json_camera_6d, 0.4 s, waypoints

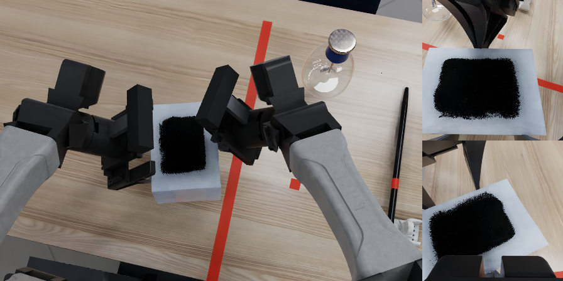R 21 13 843, -67 7 74, 34 -86 39, 0. L -110 31 836, 71 20 67, 8 93 -36, 74. Camera 910, 0 -30 -96
{"right": {"position": [0.021, 0.013, 0.843], "rotation": [-0.662, -0.511, -0.549, 0.338, -0.857, 0.390], "gripper": 0.000}, "left": {"position": [-0.110, 0.031, 0.836], "rotation": [0.695, -0.306, -0.650, 0.075, 0.931, -0.357], "gripper": 0.074}}

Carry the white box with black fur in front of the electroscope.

{"right": {"position": [0.057, 0.016, 0.814], "rotation": [-0.568, -0.503, -0.652, 0.368, -0.863, 0.346], "gripper": 0.000}, "left": {"position": [-0.039, 0.006, 0.823], "rotation": [0.657, -0.156, -0.737, -0.052, 0.967, -0.250], "gripper": 0.074}}
